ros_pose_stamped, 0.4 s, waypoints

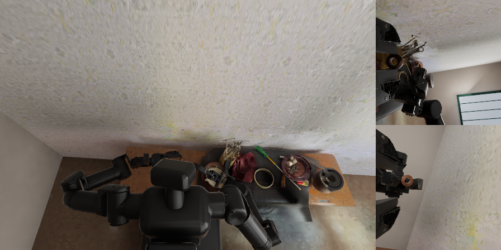R 271 -76 265, 43 86 28, 33 14 -93, 45. L 293 -2 292, 11 -99 -5, -98 -10 -17, 25. Camera -125 -49 1398, 51 0 -86, 0 -100 0
right_pose: {position: {x: 0.2709, y: -0.0760, z: 0.2651}, orientation: {x: -0.597, y: 0.066, z: -0.274, w: 0.752}}
right_gripper: {position: 0.0451}
left_pose: {position: {x: 0.2934, y: -0.0020, z: 0.2922}, orientation: {x: 0.496, y: -0.528, z: 0.549, w: 0.416}}
left_gripper: {position: 0.0246}

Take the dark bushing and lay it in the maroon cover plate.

right_pose: {position: {x: 0.2696, y: -0.0666, z: 0.2707}, orientation: {x: -0.582, y: 0.107, z: -0.232, w: 0.772}}
right_gripper: {position: 0.0464}
left_pose: {position: {x: 0.2935, y: -0.0023, z: 0.2924}, orientation: {x: 0.496, y: -0.528, z: 0.549, w: 0.416}}
left_gripper: {position: 0.0002}
